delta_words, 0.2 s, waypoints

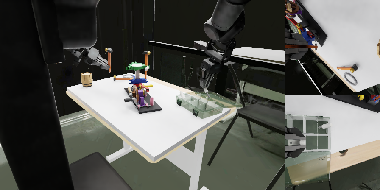R 290 288 798, -12 96 26, 89 -1 46, 14. L -202 254 1009, 78 60 19, 16 -48 86, 8. Camera 402, 0 40 92, 100 0 0

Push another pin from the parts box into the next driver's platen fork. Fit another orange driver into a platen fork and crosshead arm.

R right 0 tipaway 0 close 14 L right 7 up 3 near 27 tipnear 6 ccw 6 tipright 4 close 8
